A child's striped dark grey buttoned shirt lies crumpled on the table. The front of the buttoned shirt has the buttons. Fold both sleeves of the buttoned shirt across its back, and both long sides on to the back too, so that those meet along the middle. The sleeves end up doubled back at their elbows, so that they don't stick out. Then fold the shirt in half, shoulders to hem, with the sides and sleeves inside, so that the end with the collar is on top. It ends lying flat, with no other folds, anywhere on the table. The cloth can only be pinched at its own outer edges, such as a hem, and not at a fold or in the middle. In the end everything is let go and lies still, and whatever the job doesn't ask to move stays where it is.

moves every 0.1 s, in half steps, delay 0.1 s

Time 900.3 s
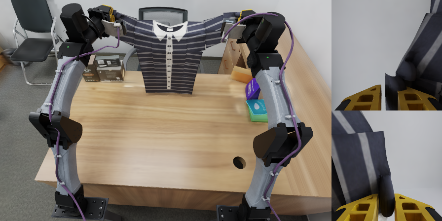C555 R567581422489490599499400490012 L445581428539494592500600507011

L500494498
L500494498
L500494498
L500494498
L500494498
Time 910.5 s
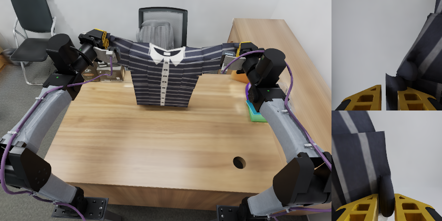C555 R567598399489496599499400496012 L443588400540492591500600509011

R497454472512502501490 L503530512
R499458472510502501490 L503532512
R501458474510502501490 L503532512
R500460476508502501490 L503530510
R500472484506502501490 L503522508
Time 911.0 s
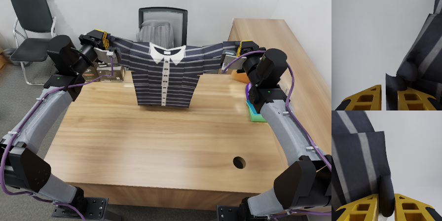C555 R567594396489492599499400492012 L443589401539492592500600509011

R501488494 L501514508
L501508506
R500504504 L501508506
R500504504 L501508506
R500504504 L503508506
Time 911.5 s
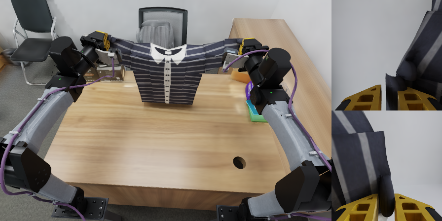C555 R567592395490490599499401490012 L443590401539492592500600508011

R500504504 L503510506
R500504504 L503508506
R500504504 L503508506
R500504504 L502508504
R500504502 L500504502
